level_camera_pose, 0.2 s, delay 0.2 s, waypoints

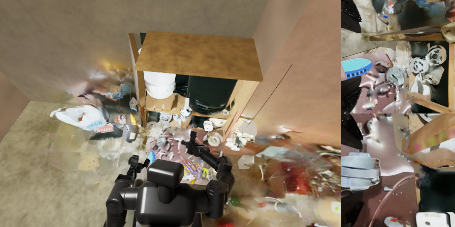R 182 1499 699, 4 81 59, 99 6 -16, 82. L -223 1373 510, 15 59 79, 98 -1 -19, 82. Camera 1547, 0 83 56, 100 -1 0
R545875425504581559599506484082 L444843378515559579598499481082

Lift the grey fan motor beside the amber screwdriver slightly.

R545876426505581559598507483042
